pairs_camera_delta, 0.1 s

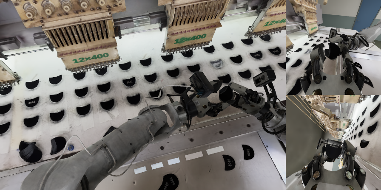R 271 -21 624, -84 -54 5, -14 31 94, 54. L 260 -5 607, 92 -38 7, 37 79 -50, 54. Camera 697, 0 -47 -89

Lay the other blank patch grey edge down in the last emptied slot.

R: position x=+13 y=-3 z=+7 rotation rx=+0.0 ry=+0.2 rz=-0.1 grip=-4 | L: position x=-20 y=+3 z=-8 rotation rx=+0.0 ry=+0.1 rz=+0.1 grip=+1
